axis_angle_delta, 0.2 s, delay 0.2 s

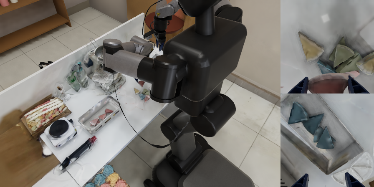R 430 -261 166, 0 0 -100, 89 -45 0, 42. L 323 20 110, 0 0 -100, -64 -77 0, 43. Camera -276 610 1011, 45 -44 -77, -70 -72 0

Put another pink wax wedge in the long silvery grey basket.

right position: 0.0 0.0 0.0; gripper: 4.2
left position: 1.4 3.8 -0.4; rotation: -0.13 0.22 -0.97 5.1; gripper: 4.0
